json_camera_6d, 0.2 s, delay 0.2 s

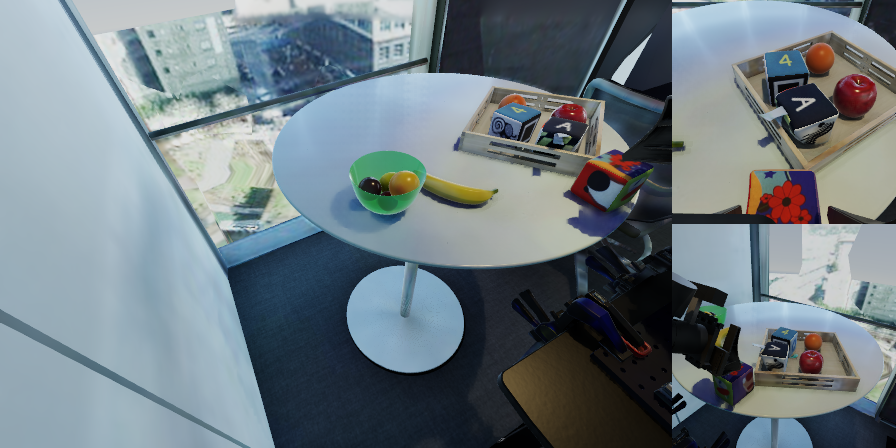R 540 -128 523, -32 -17 93, 90 -35 24, 74. Camera 447, -8 -69 -71
{"arm": {"position": [0.540, -0.128, 0.523], "rotation": [-0.289, -0.921, -0.262, 0.904, -0.353, 0.242], "gripper": 0.074}}

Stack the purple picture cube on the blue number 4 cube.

{"arm": {"position": [0.537, -0.123, 0.545], "rotation": [-0.289, -0.920, -0.264, 0.905, -0.352, 0.238], "gripper": 0.074}}
